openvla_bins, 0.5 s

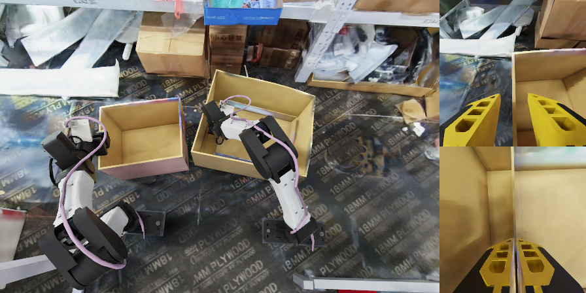R 5 -80 1041, -2 -10 100, 97 23 4, 2. L -416 -42 830, -10 -55 83, 99 -11 5, 41. Camera 1042, 2 -30 -95

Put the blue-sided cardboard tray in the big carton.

127 129 131 129 129 128 0 128 128 128 128 128 128 107
